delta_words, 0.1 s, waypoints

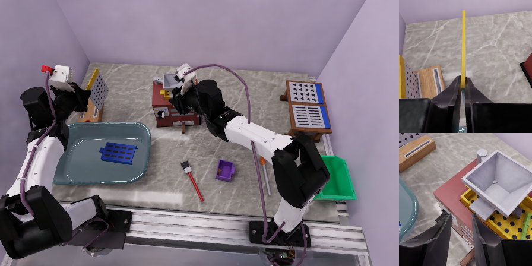R -85 630 503, -73 21 65, 66 1 75, 25. L -384 609 510, 18 19 97, 98 2 -19, 4. Camera 849, 1 87 50, 100 -1 0

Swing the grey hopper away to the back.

R right 0 ccw 1 open 1 L left 35 down 23 away 20 tipaway 4 ccw 9 close 4
